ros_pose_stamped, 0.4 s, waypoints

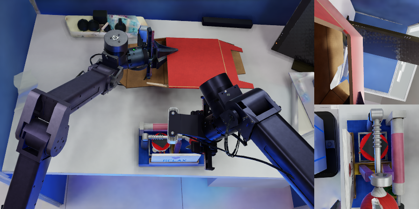R 242 -119 165, 3 37 -93, 100 -4 2, 32. L 527 -89 140, 28 -96 -8, 26 0 97, 2. Camera 6 4 868, 43 -5 -90, -1 -100 5
right_pose: {position: {x: 0.2422, y: -0.1193, z: 0.1649}, orientation: {x: -0.707, y: -0.682, z: -0.143, w: 0.124}}
right_gripper: {position: 0.0323}
left_pose: {position: {x: 0.5273, y: -0.0889, z: 0.1401}, orientation: {x: 0.707, y: 0.197, z: 0.012, w: 0.679}}
left_gripper: {position: 0.0024}

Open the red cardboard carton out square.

right_pose: {position: {x: 0.2699, y: -0.1544, z: 0.1747}, orientation: {x: -0.695, y: -0.672, z: -0.193, w: 0.170}}
right_gripper: {position: 0.0461}
left_pose: {position: {x: 0.5308, y: -0.0598, z: 0.1578}, orientation: {x: 0.710, y: 0.246, z: -0.048, w: 0.658}}
left_gripper: {position: 0.0000}
